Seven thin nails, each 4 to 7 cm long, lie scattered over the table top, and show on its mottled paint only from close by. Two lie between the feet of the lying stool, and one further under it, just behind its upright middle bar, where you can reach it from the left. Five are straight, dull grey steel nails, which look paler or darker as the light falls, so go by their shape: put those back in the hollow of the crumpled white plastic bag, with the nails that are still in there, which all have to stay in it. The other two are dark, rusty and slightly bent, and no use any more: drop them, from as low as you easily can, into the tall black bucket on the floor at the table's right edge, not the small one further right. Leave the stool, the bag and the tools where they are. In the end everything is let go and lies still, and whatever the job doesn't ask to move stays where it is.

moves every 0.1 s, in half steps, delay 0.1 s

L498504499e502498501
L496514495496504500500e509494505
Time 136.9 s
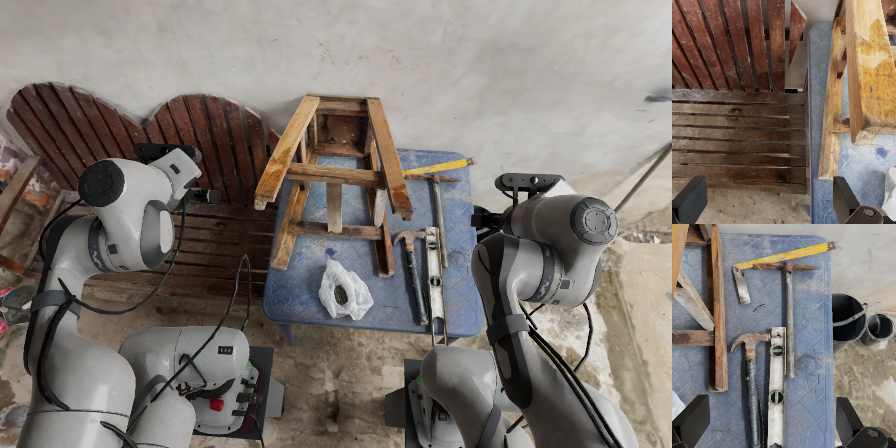C562 R598697354504589546600498495088e573650205 L421695367504588548600499494088e427649217

L489532491491508499500e522488510
L481550485485512498500e536480518
L474568476480516495500e550470529
L470582471476520493500e560462539
L471590467474524490500e565456551
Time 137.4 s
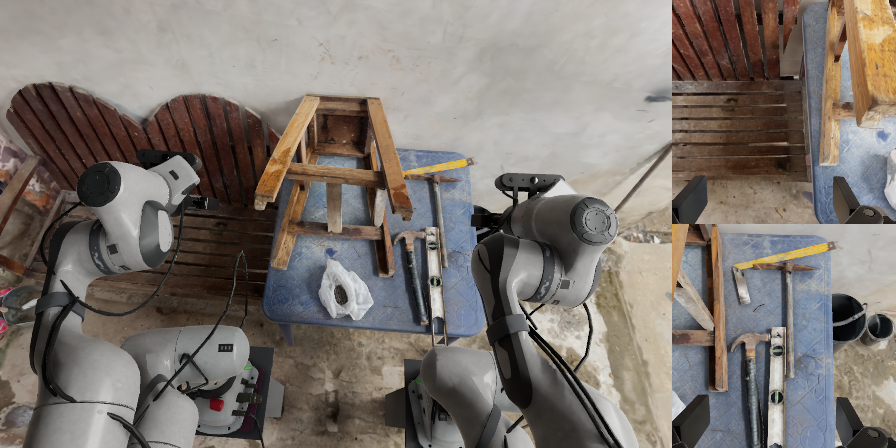C562 R598697354504589546600498495088e573650205 L418704364508591541599498487088e432647219

L475594463476526486500e567452559
L479594460478528483500e567448568
L484590459481530477500e563448575
L489586459487530474500e557448581
L492578461491530472500e551450584
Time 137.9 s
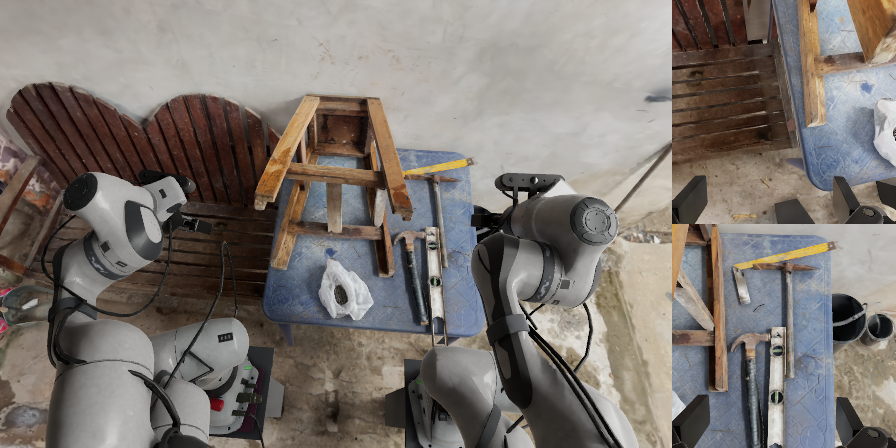C562 R598697354504589546600498495088e573650205 L415721356524593526594484471088e442641228

L498570464496526470500e543454585
L502560469501524470500e536456583
L503548474507520472500e527462578
L505538480510518474500e519466571
L505530487511514476500e514472561
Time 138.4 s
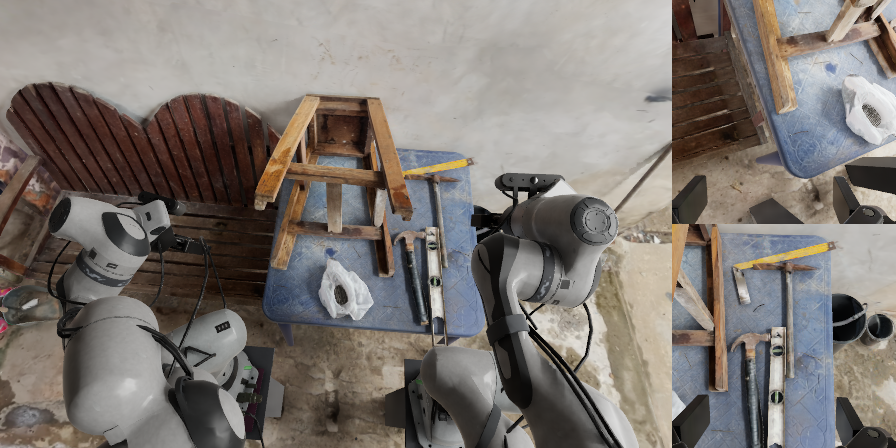C562 R598697354504589546600498495088e573650205 L414733350543587523585470458088e449634239

L507520492510512483500e510476552
L507512495505508487500e505482540
L505506499503506490500e503488527
L504500500501504494500
L504498500
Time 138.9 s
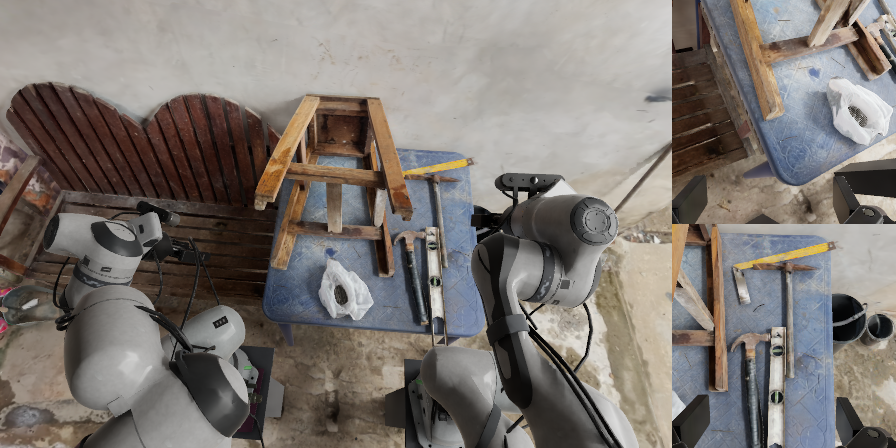C562 R598697354504589546600498495088e573650205 L414736349549583525581466453088e450632245

L504496500
L503496502
L503496502
L501496503
L499496502
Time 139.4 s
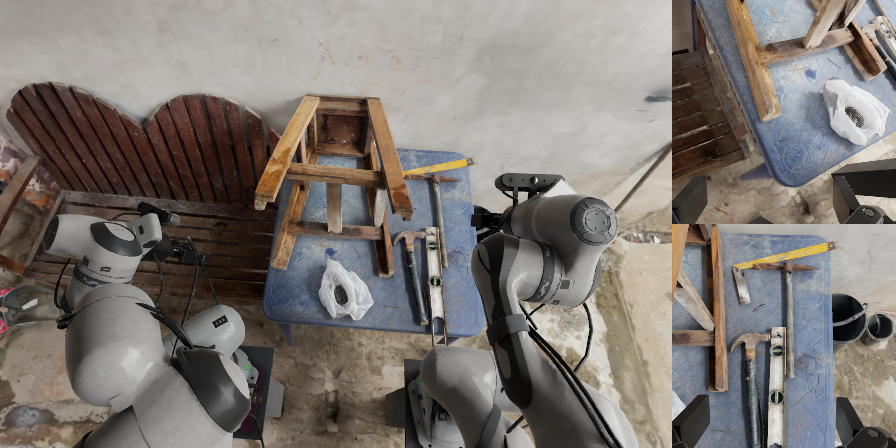C562 R598697354504589546600498495088e573650205 L415736349551583525580465452088e451631246

L498496503
hold
hold
hold
hold
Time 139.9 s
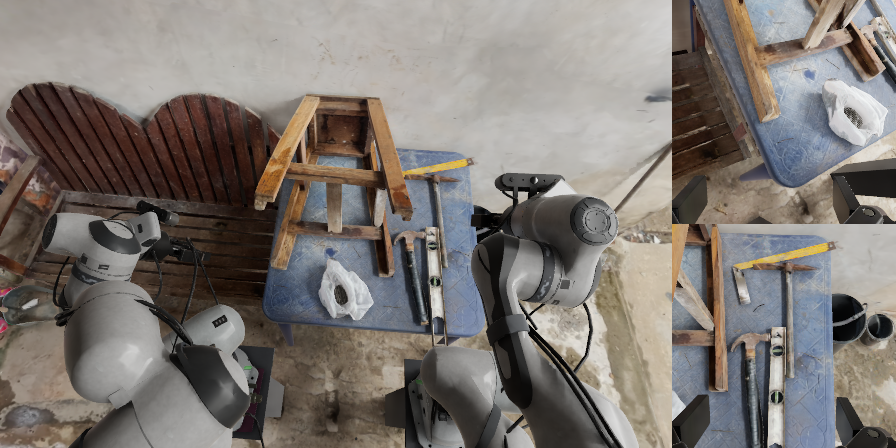C562 R598697354504589546600498495088e573650206 L415735349551582524580465452088e450631247

hold
hold
R503518506495496497488
R507534511492492493488
R515560522486486488479
R521578533481480485488
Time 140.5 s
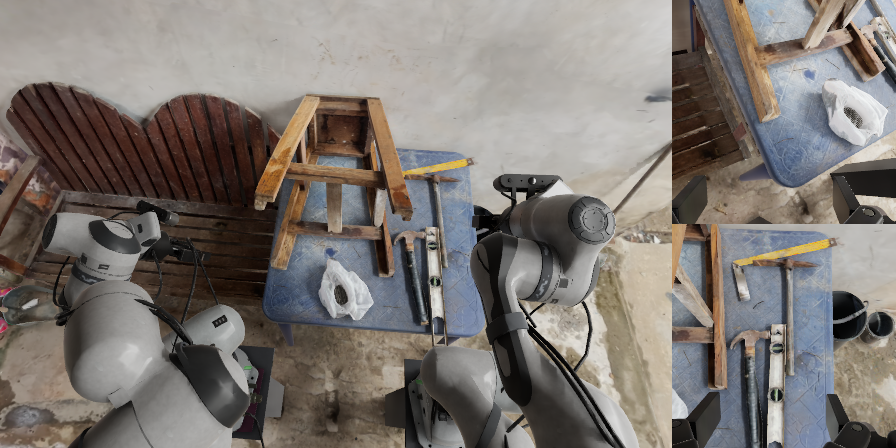C562 R599701354505590544600496496075e573647208 L415735349551582524580465452088e450631247

R521584535479478484489
R524588539479476484487
R523590541479476484488
R524592542478474485490
R520572534482478487500
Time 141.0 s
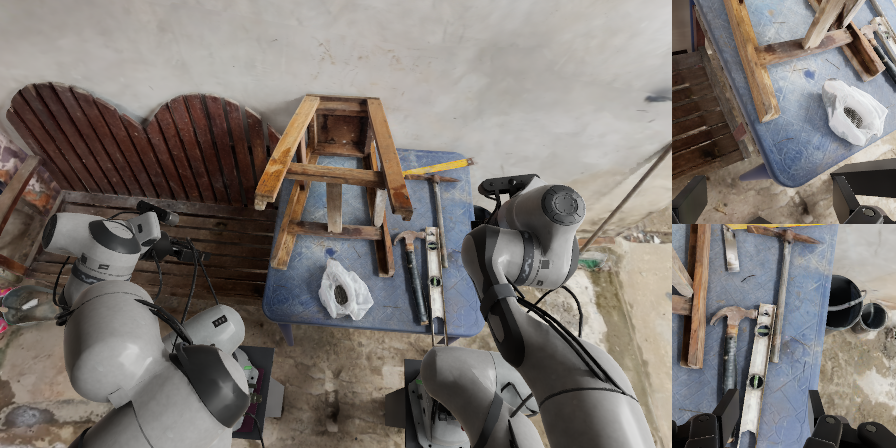C562 R602717359509594533599487509052e575637220 L415735349551582524580465452088e450631247

R520572534483478490489
R521572535481476489489
R525578540481474489491
R522562538483478490500
R524568539483476490489
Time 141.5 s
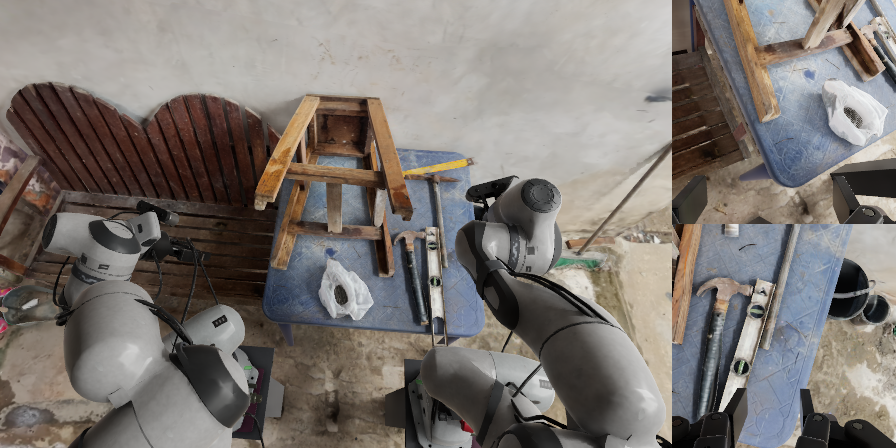C562 R605732363512596524596483523041e578627237 L415735349551582524580465452088e450631247

R524572542483474490488
R526580543483472490488
R522568538484478491500
R524572539483478493494
R525574540483476493494
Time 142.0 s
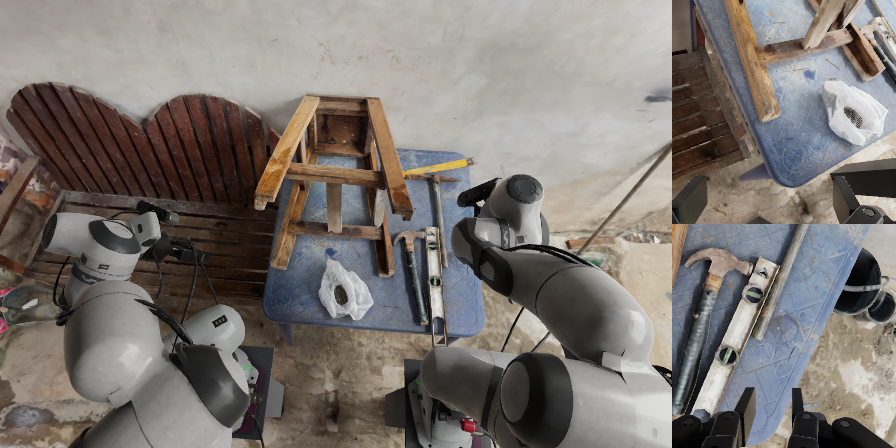C562 R608745367514598516591481537028e581622255 L415735349551582524580465452088e450631247

R529584542483472493495
R526570538487476495500
R526574538487476495500
R527578541485474494500
R529586542485472494500
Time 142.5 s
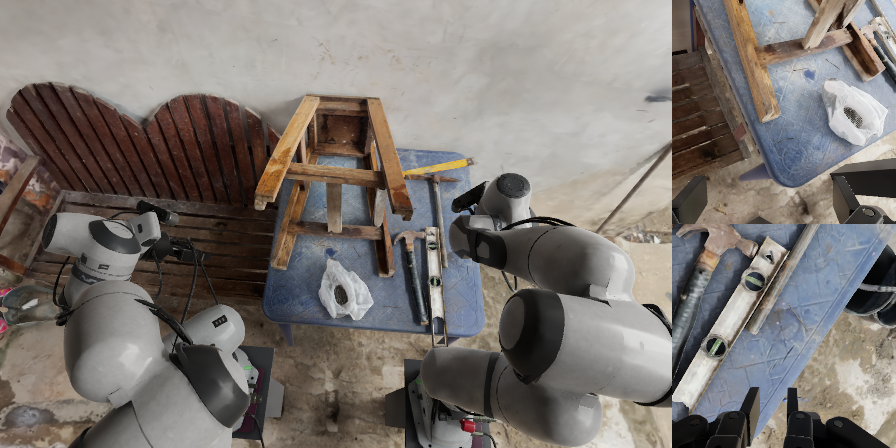C562 R611759371514598509585483550023e583621274 L415735349551582524580465452088e450631247

R525572537487476495500
R526576538488476497500
R528580539488474497500
R530588540488470497500
R526574536489476498500
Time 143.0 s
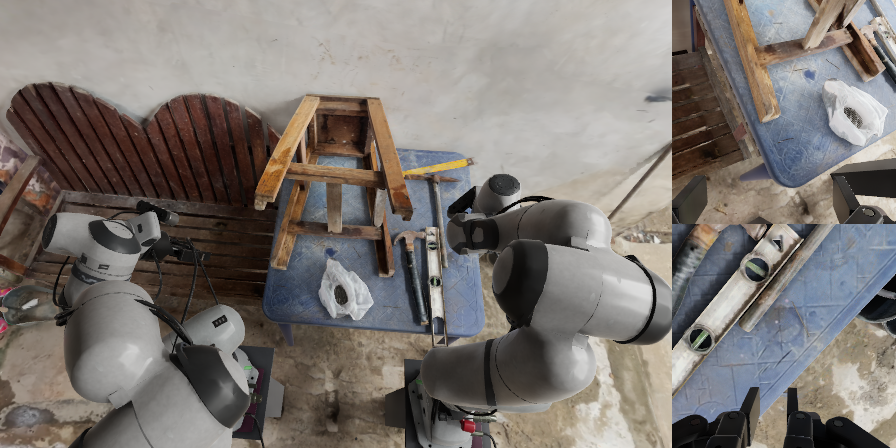C562 R615773375515599503576486564023e586625293 L415735349551582524580465452088e450631247

R526578536489476498500
R529582538491474499500
R531590539490472501500
R529576533493478500500
R529580533492478502500
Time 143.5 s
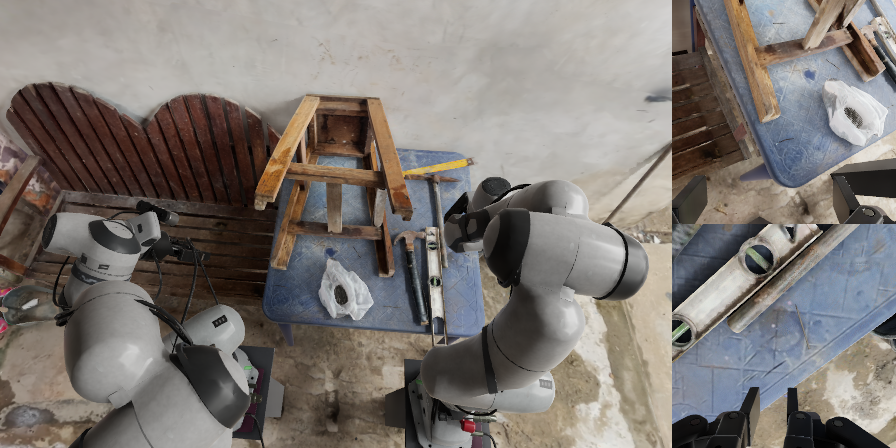C562 R618787378515599499566491575023e588632308 L415735349551582524580465452088e450631247

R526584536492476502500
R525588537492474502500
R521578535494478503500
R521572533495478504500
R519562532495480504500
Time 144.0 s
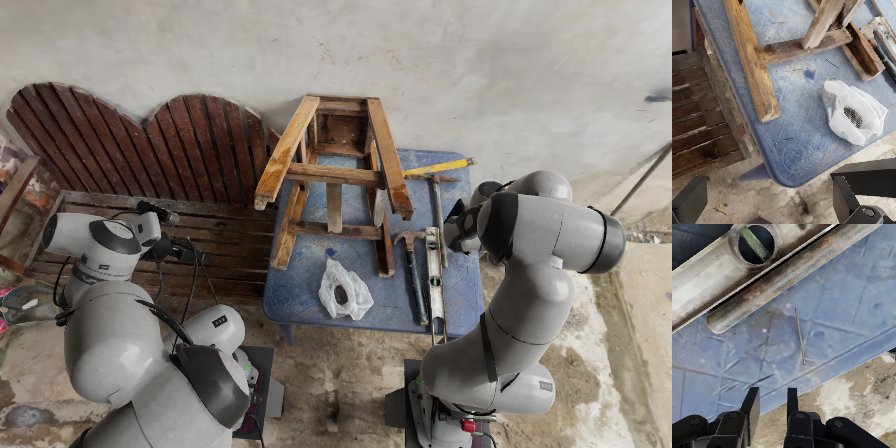C562 R621802381514599495554497584023e592642321 L415735349551582524580465452088e450631247

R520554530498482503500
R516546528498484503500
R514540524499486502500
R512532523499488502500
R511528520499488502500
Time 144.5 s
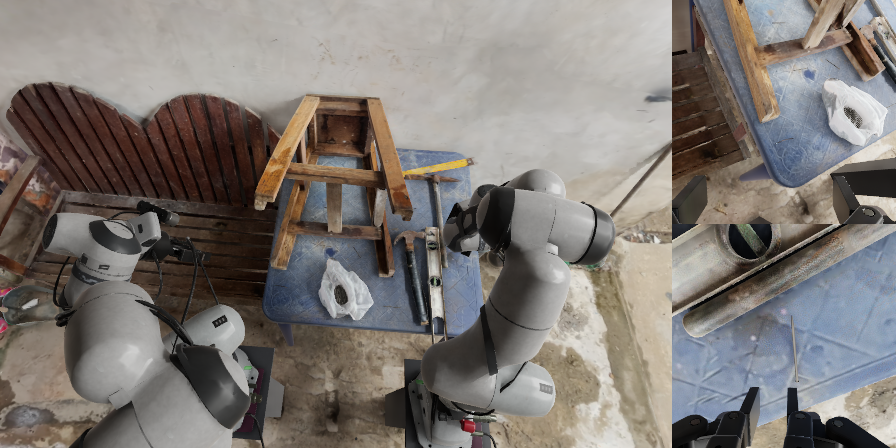C562 R623809383514599493549499587023e595648327 L415735349551582524580465452088e450631247

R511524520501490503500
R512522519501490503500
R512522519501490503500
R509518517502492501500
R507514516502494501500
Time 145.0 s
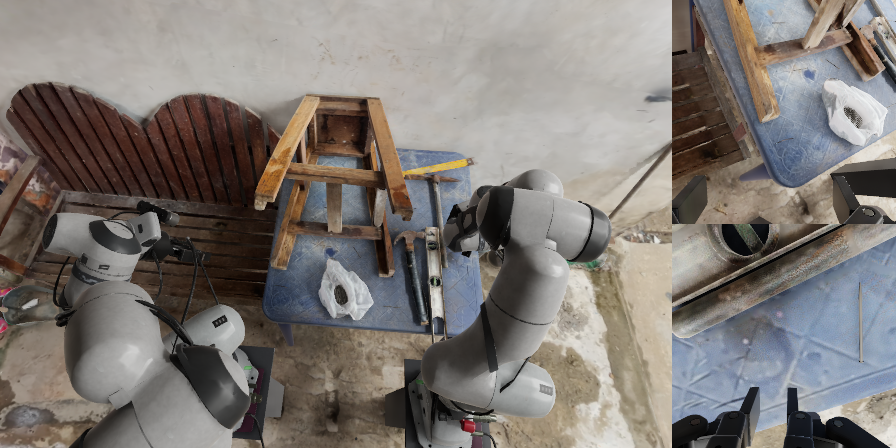C562 R624813384513599493546500589023e596651329 L415735349551582524580465452088e450631247

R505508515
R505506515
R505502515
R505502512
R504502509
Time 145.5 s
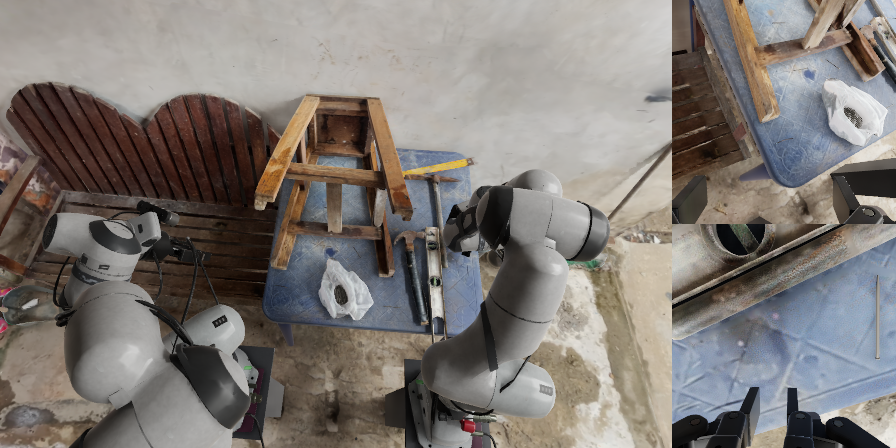C562 R624814385513599493545500590023e597652330 L415735349551582524580465452088e450631247

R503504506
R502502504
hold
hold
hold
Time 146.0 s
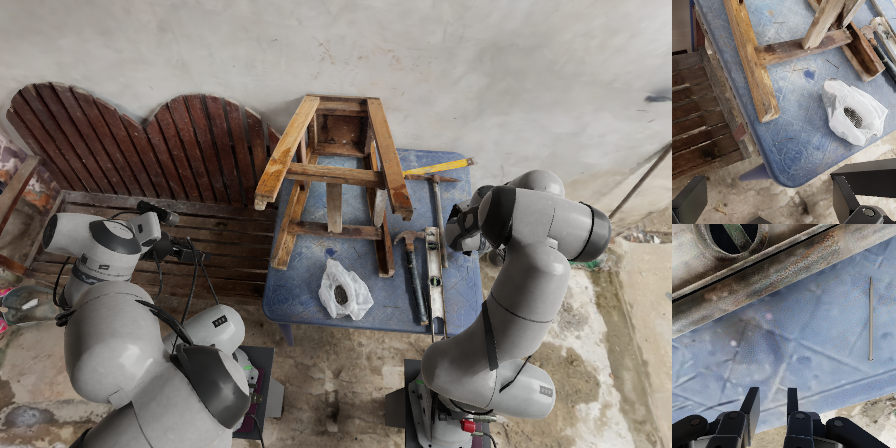C562 R625814386513599494544500590023e598653330 L415735349551582524580465452088e450631247

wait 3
R498500520501496503500
R498500540501494505500
R499500566502490508500
R501502583501488510500
R502504577499490509500
R500506576498490511500
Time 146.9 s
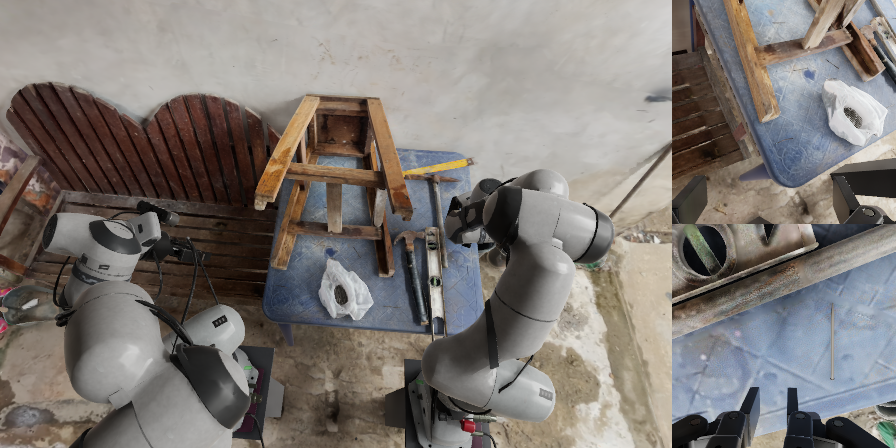C562 R625813398510600499537498593023e601655331 L415735349551582524580465452088e450631247

R497508570497490512500
R494510554497494510500
R489524535495498509500
R483534518494500506500
R478540506494500506500
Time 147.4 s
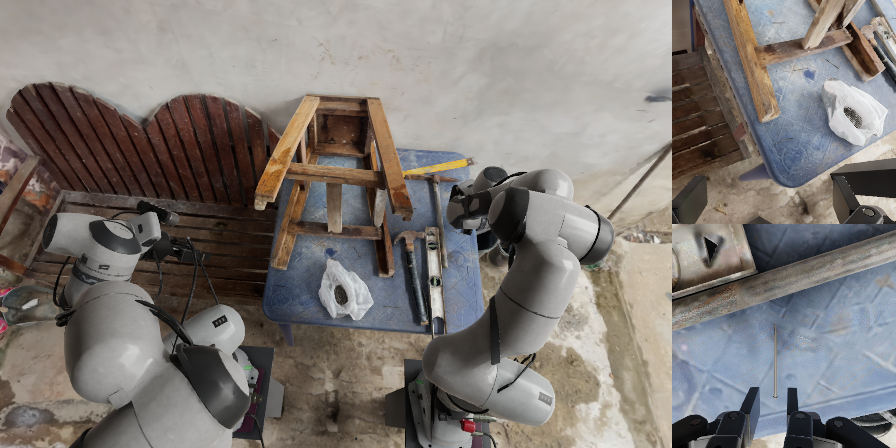C562 R625814408506600501532497595023e605661333 L415735349551582524580465452088e450631247

R478538501495500504500
R484532500
R489526503
R491520504
R491518504
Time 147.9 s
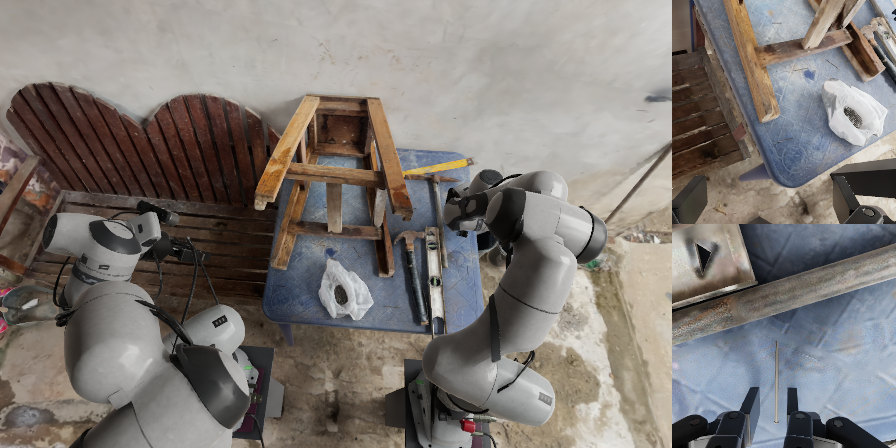C562 R623820407504600499532499595023e606665335 L415735349551582524580465452088e450631247

R491518504
R491518504
R493518505
R493514505
R493510505
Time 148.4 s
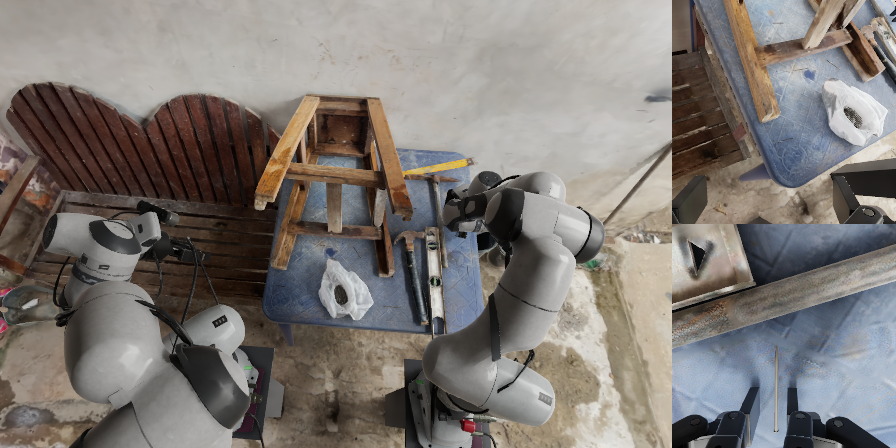C562 R623822407504600499532500595023e606666336 L415735349551582524580465452088e450631247

R493506505
R493504505
R494504503
R496504500
R499504497
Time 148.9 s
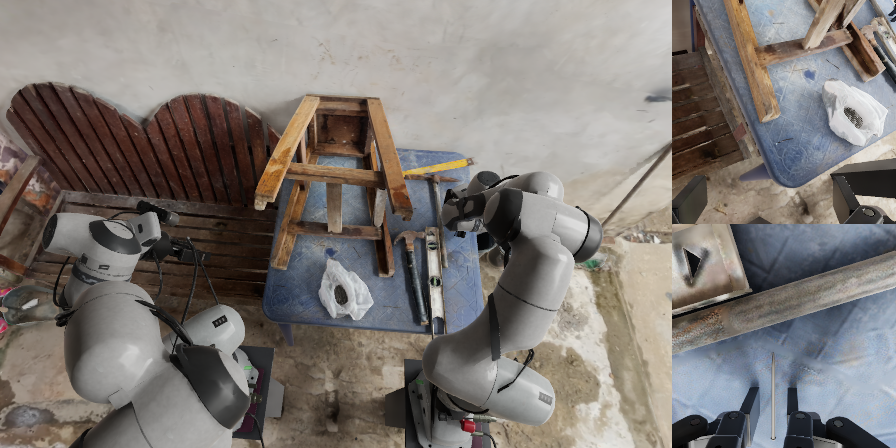C562 R622822408504600499532499595023e606667336 L415735349551582524580465452088e450631247

R502504497
R502504497
R502504497
R502504497
R502504497
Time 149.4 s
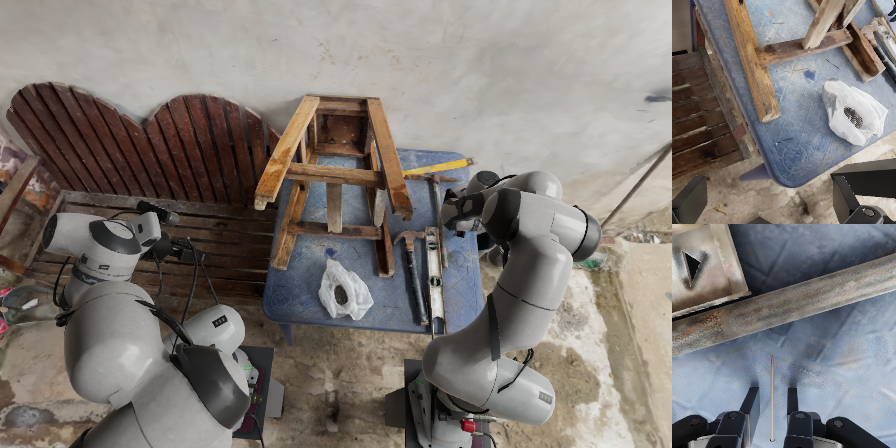C562 R622822408504600499532499595023e605667337 L415735349551582524580465452088e450631247

R502504497
R502504497
R502504497
R502506497498502499491
R502506497498502499491
R502506497498500499483
R501502494498500499491
R501502494498500499487
R501496494498502499495
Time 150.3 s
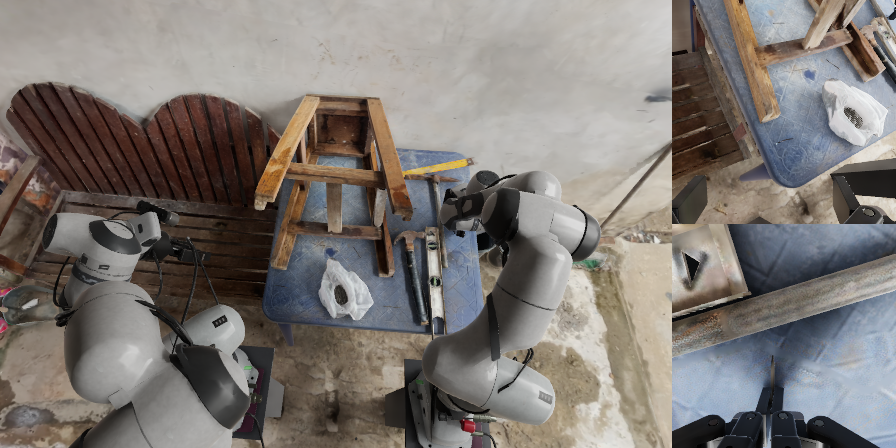C562 R622822408504600499532500595004e605667337 L415735349551582524580465452088e450631247

R501482494
R501464494
R500444493
R500424493
R497430489
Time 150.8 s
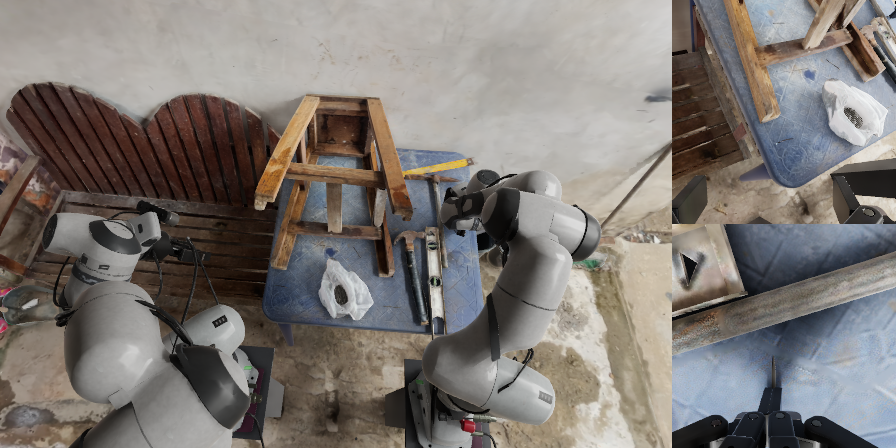C562 R622820410505600500533498594001e605666336 L415735349551582524580465452088e450631247

R493444480
R491460476
R490472473495500501498
R489476475495500501498
R491478476
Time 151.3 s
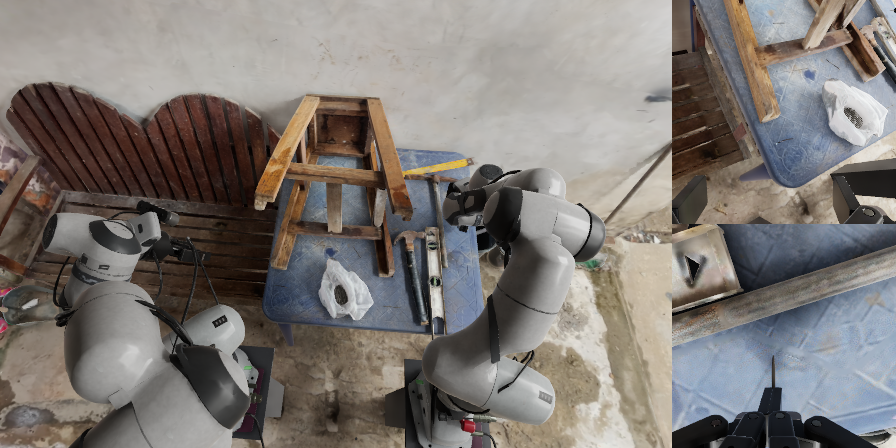C562 R623816410505600500533498594001e604662334 L415735349551582524580465452088e450631247

R492478482
R494480487
R497488494
R499496497
hold
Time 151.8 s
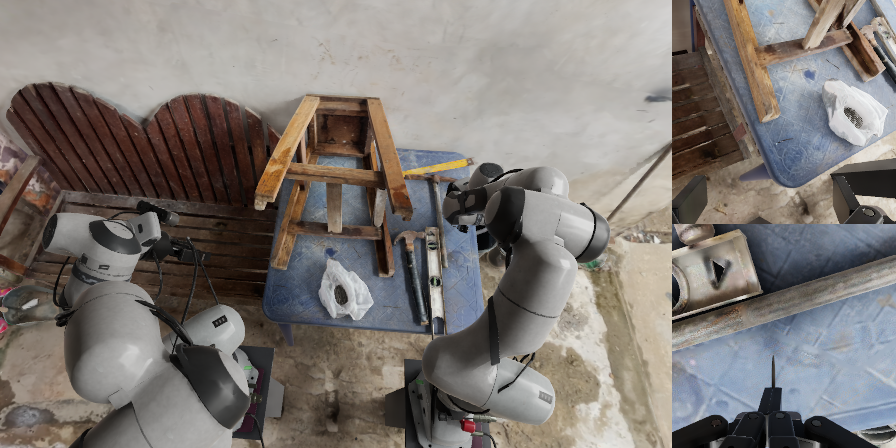C562 R621812408505600498533500595001e603659333 L415735349551582524580465452088e450631247

R502506501
R503506502
R502506504
R501506505
R500506504
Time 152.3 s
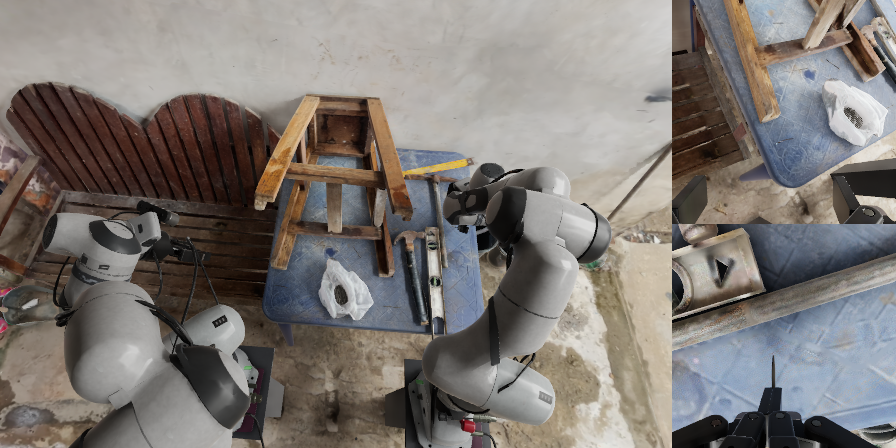C562 R622812407505600498533500594001e603659333 L415735349551582524580465452088e450631247

R500506504
R500506504
R501506505
R501504505
R503502506
R503502506
R503502506
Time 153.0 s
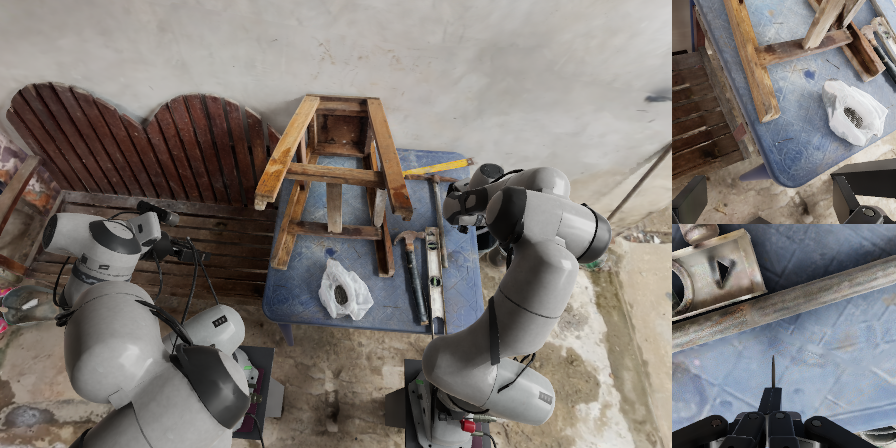C562 R621813407504600498533500594001e604659333 L415735349551582524580465452088e450631247

R501502505
hold
hold
hold
hold
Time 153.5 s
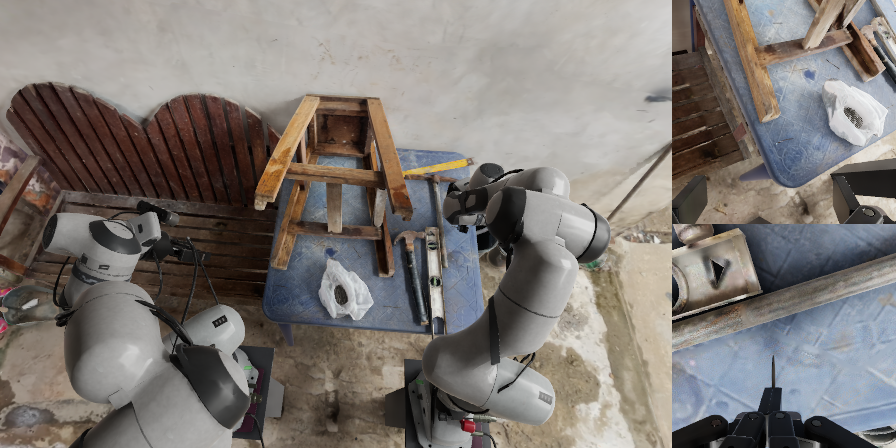C562 R621813408504600498533500594001e603659333 L415735349551582524580465452088e450631247

hold
R490492490502504501498
R478484478502506501498
R458472460504514500498
R442460441504520500498
R443454439503518499498
R437448429503520499498
R433446424504522498498
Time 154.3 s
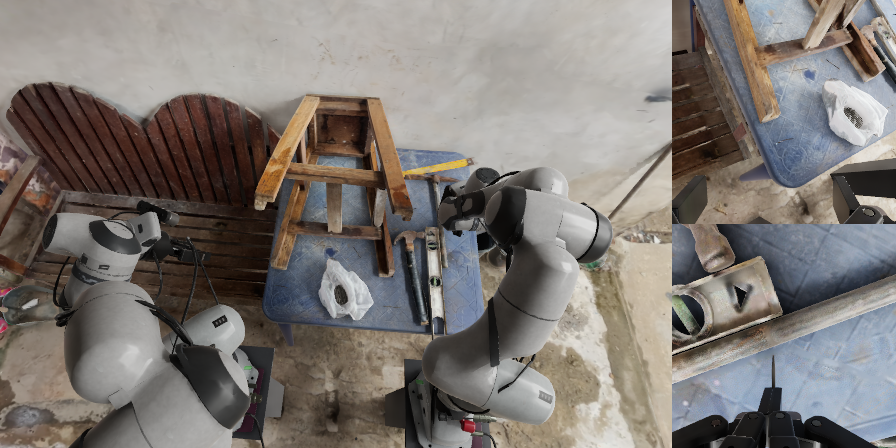C562 R614811403503600500540499592001e601655331 L415735349551582524580465452088e450631247

R439450426504522498498
R437452420504524498498
R438454416505526499498
R435454412505526499498
R433458408507526500498
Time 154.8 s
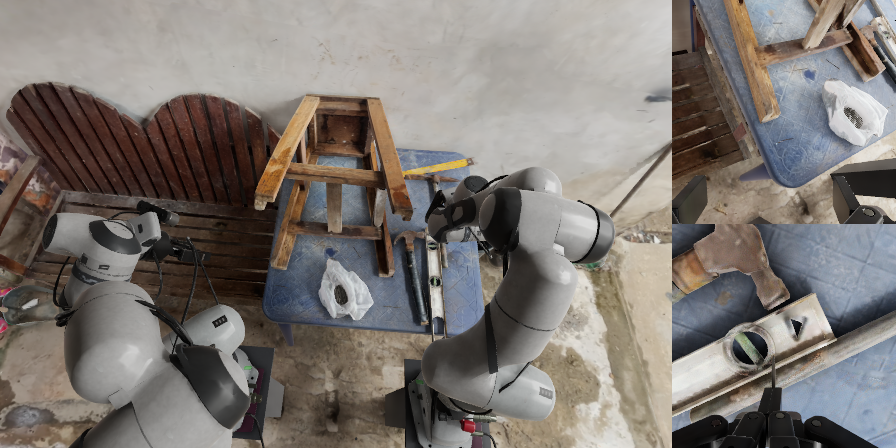C562 R601806392503600502551496586001e594647326 L415735349551582524580465452088e450631247

R431460407506526501498
R431462407506528501498
R452466426504522500498
R451468428504522500498
R449468429506522501498
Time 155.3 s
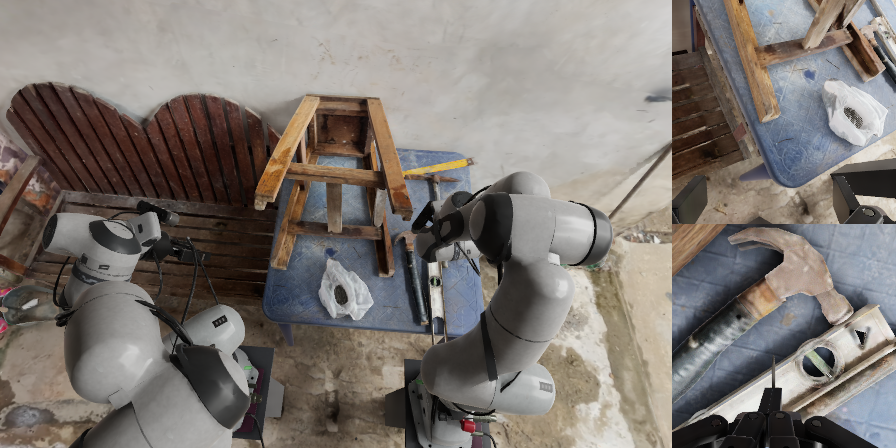C562 R588803380501600505562495578001e586640320 L415735349551582524580465452088e450631247

R438470423506524501498
R452474435504520500498
R447474435504520500498
R443474435505522503498
R435474428505524503498
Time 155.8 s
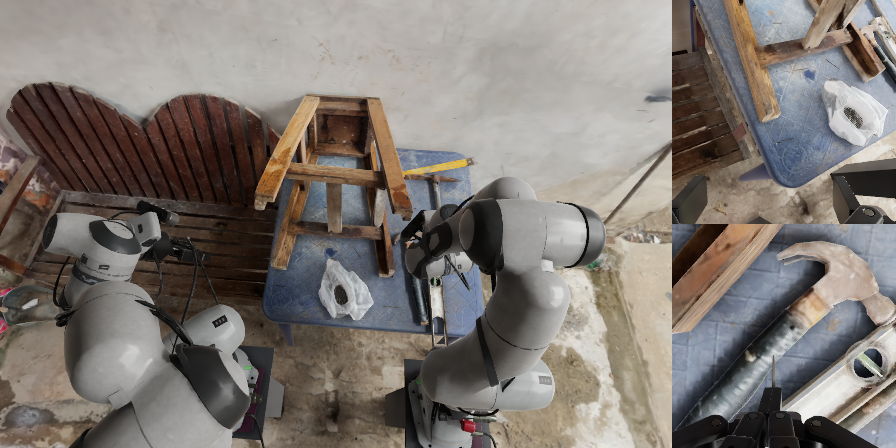C562 R578802371500600507570495572001e581637317 L415735349551582524580465452088e450631247

R451476440503520502498
R446476441502520501498
R441474446502522501498
R433474443502524501498
R423474442501524503498
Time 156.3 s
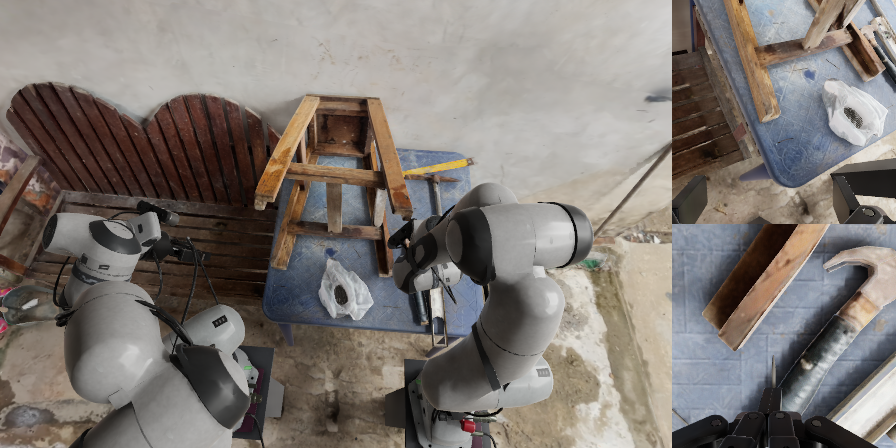C562 R566801363499600508577496564001e573635314 L415735349551582524580465452088e450631247

R418476442499526502498
R419476444499526502498
R414478448497526501498
R415478451495526501498
R415480451493526500498
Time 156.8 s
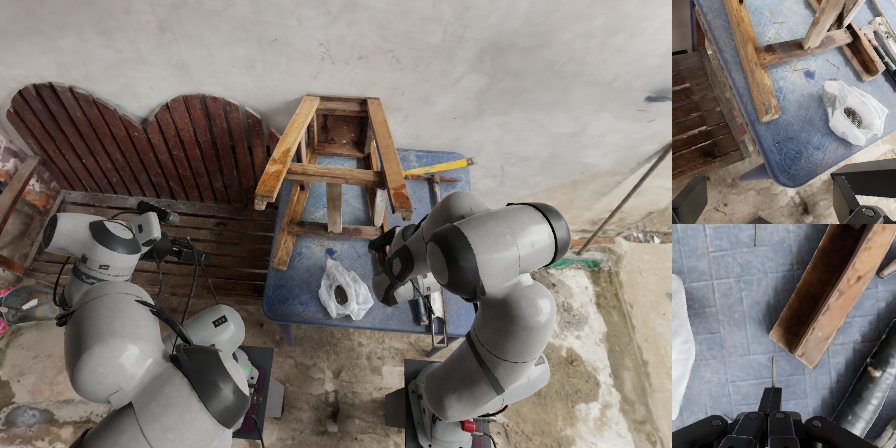C562 R548800356498600507585498553001e564634309 L415735349551582524580465452088e450631247

R444482461494520499498
R440484463494520499498
R436486468492522498498
R425488466491524499498
R443490474492520498498
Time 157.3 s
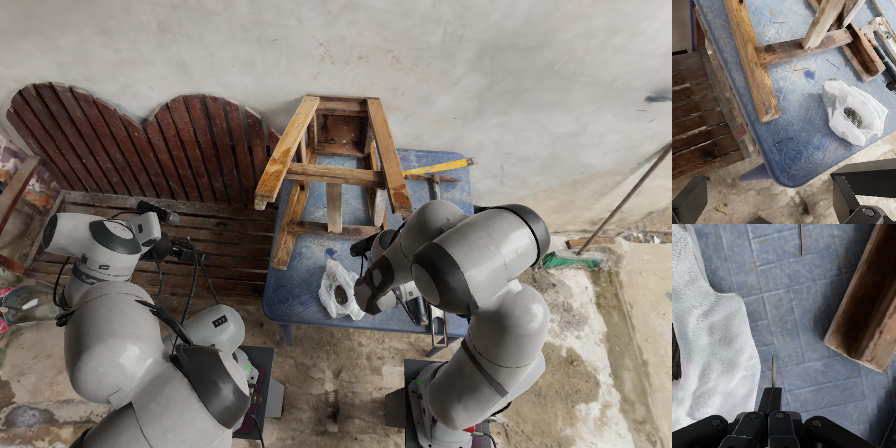C562 R534799350498600505590500543001e557633305 L415735349551582524580465452088e450631247

R440494472492520498498
R435498472490522497498
R435502472490522497498
R428506473490522497498
R428512473491522495498
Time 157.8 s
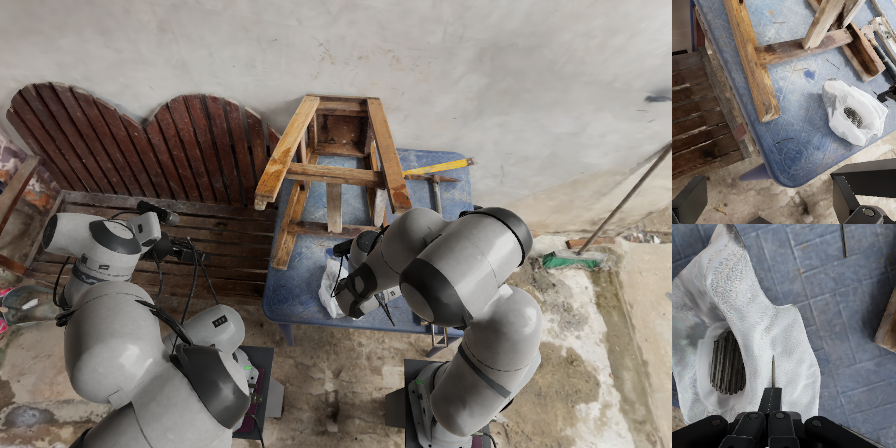C562 R520799347498600502594501534001e551634303 L415735349551582524580465452088e450631247

R438512476491520495498
R450522478492518493498
R466528483494516494498
R477532487494514494498
R485530489494512494498
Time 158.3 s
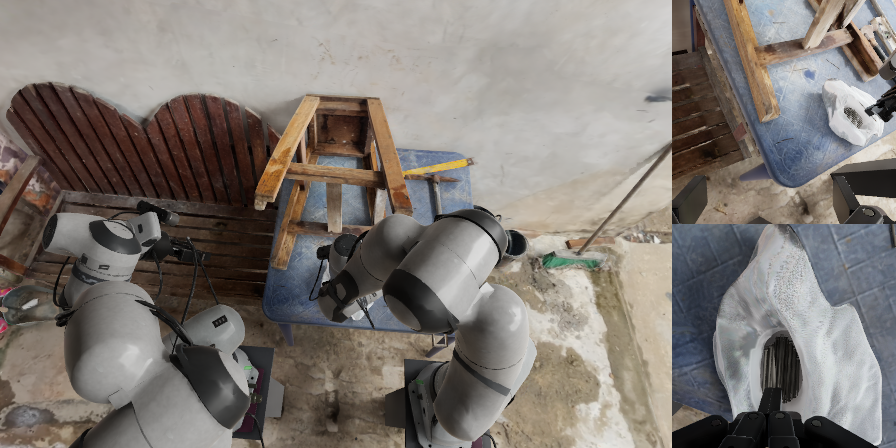C562 R509802343499600499596501527001e545637302 L415735349551582524580465452088e450631247

R492528493496510495498
R497524494498508496498
R501522494498506496498
R501522494498506499498
R501520494498506499498
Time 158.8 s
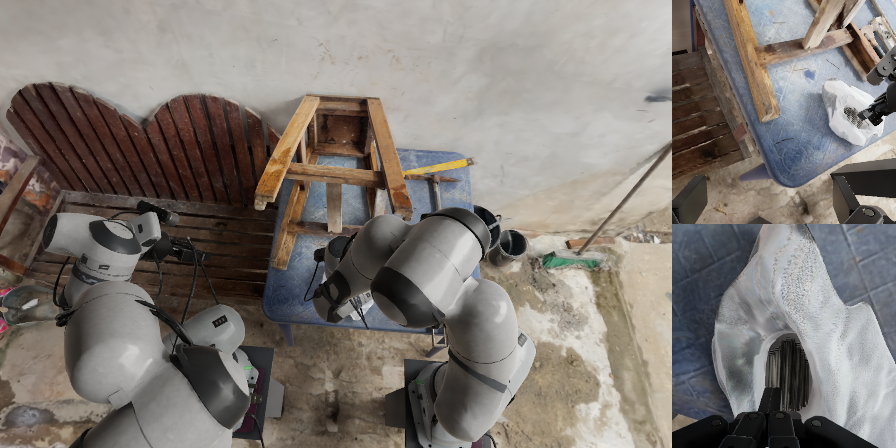C562 R508807343500600498597500525001e541641305 L415735349551582524580465452088e450631247

R501520494
R502514497
R503508499
R503502499
hold
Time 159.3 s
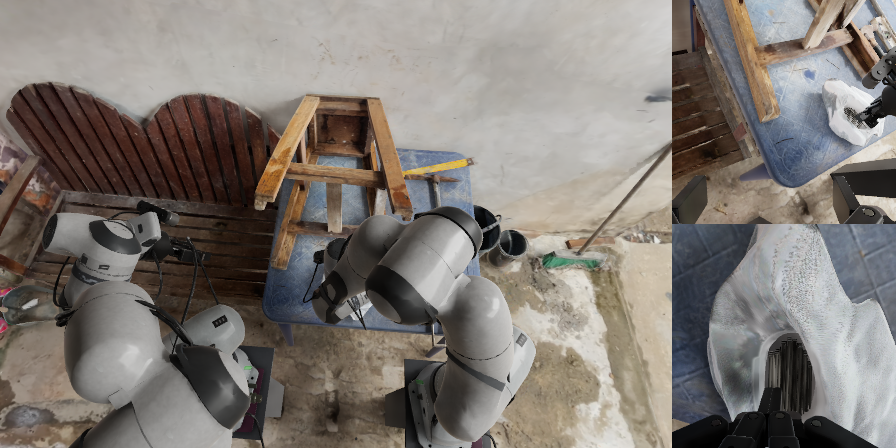C562 R508809343501600497597500524001e539643306 L415735349551582524580465452088e450631247

hold
hold
R504498498
R502498497
R502498497
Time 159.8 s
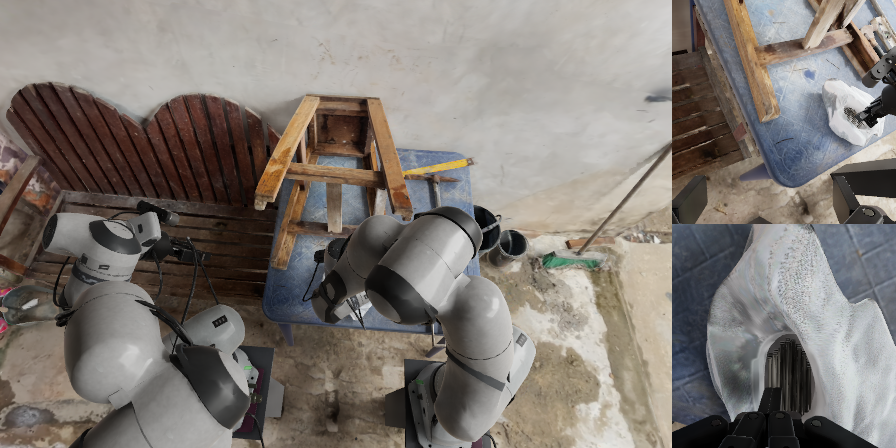C562 R508809343501600497597500523001e539643306 L415735349551582524580465452088e450631247

R502498497
R504498498
R504498498
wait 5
R503504506
R506512510
R507514511
R506518510
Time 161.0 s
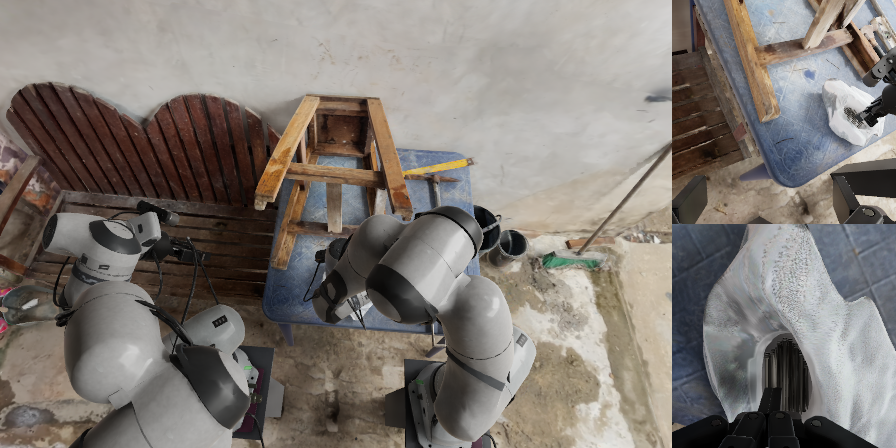C562 R509810343500600497598500522001e539643307 L415735349551582524580465452088e450631247

R503518506500498500514
R500516504500496500509
R498514503500496500508
R498512503
R498512503
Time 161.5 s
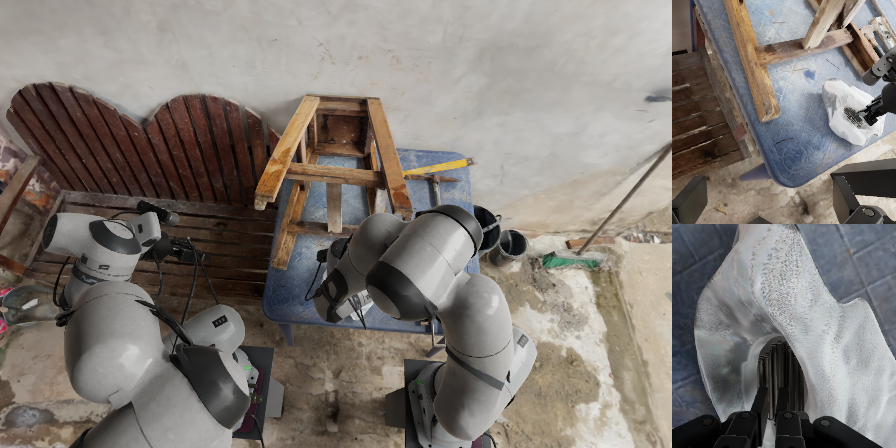C562 R509810343500600497598500521010e540643308 L415735349551582524580465452088e450631247

R500512504
R500510504
R499508506
R496506507
R497502505
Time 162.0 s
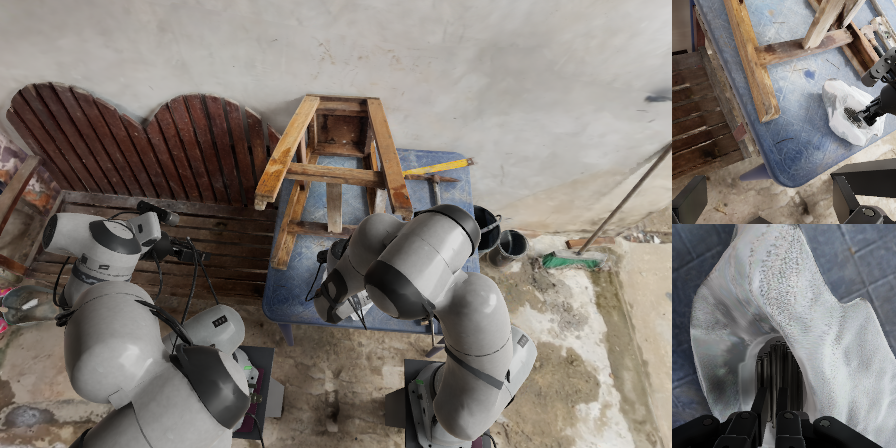C562 R509812344500600497597500522010e539644309 L415735349551582524580465452088e450631247

R496500502
R500482500
R500464500
R505438499499496497500
R512416495499494497500
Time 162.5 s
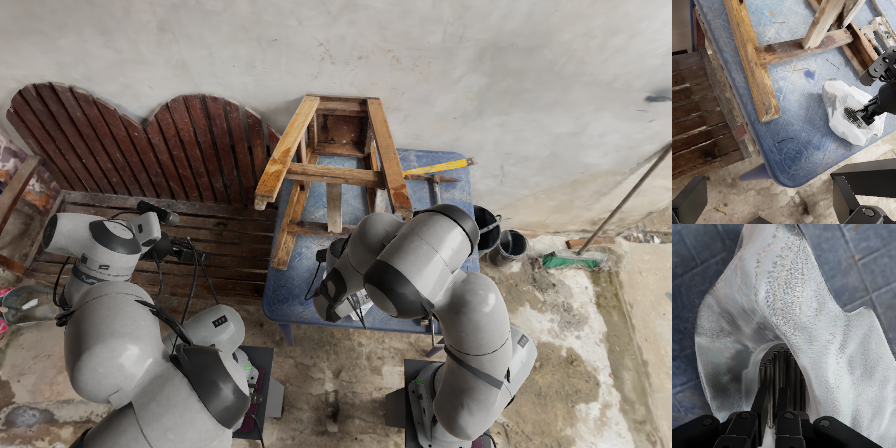C562 R508811345499600498597501523010e540643308 L415735349551582524580465452088e450631247

R534420489500482496500
R552432481500472493500
R571448474500466493500
R577460470499462490500
R580466470499460490500
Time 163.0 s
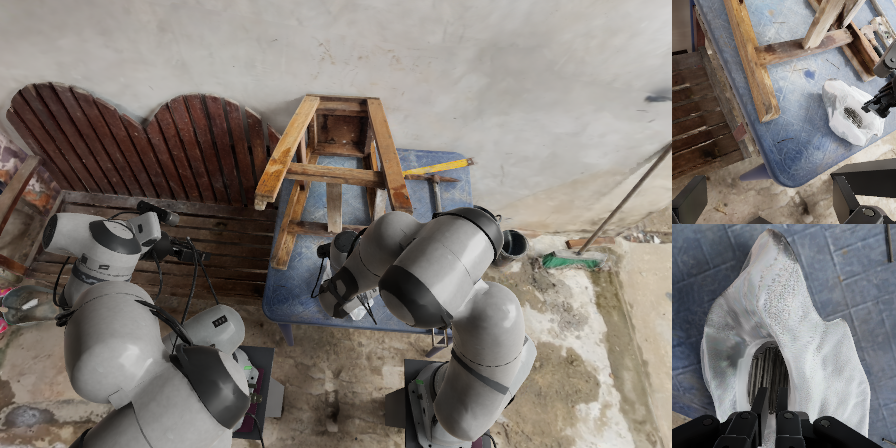C562 R514802346501600500593499538010e546637303 L415735349551582524580465452088e450631247

R579468474500458493500
R579470474500456493506
R578472476500456493506
R577476478499456495507
R577482478499454495500
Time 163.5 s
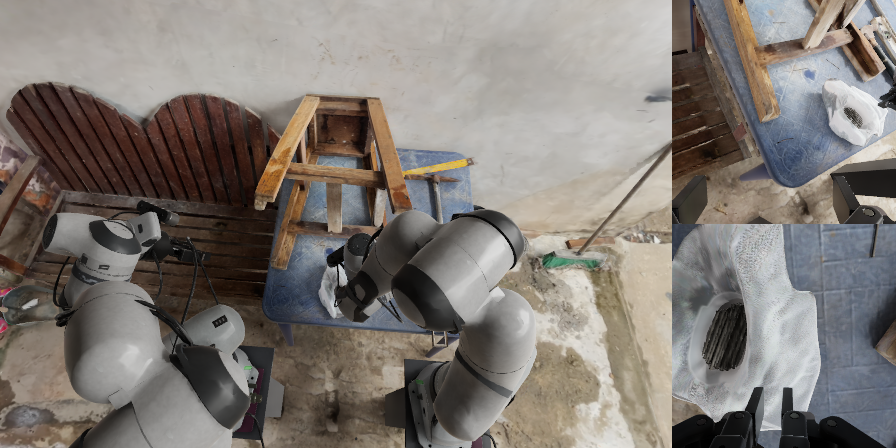C562 R527800344507600500578495562017e550634302 L415735349551582524580465452088e450631247

R577490478498454496500
R580498477498452496500
R576506477498452496500
R574512476498452496500
R567518476496454495505
